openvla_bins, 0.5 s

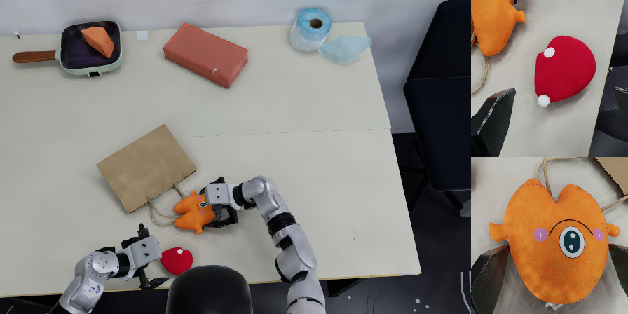R -75 130 1002, -80 34 49, -17 -91 37, 80. L -173 237 908, 60 13 79, 36 84 -41, 81. Camera 983, -1 -44 -90

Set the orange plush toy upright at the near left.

128 127 128 128 128 128 255 122 125 117 128 128 128 255
